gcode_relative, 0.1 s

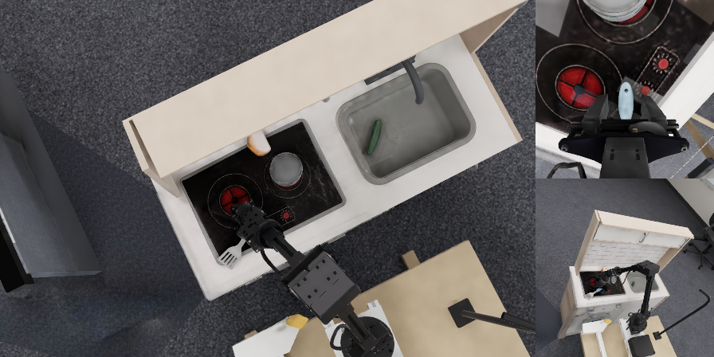R 275 96 78, 1 0 -100, -85 -53 -1, 46. Camera 196 121 1498, 11 -6 -99, -40 -92 1

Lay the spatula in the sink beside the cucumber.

G91 G1 X-0.8 Y-0.2 Z0.3 A-0.5 B-0.1 C0.8 S45.8
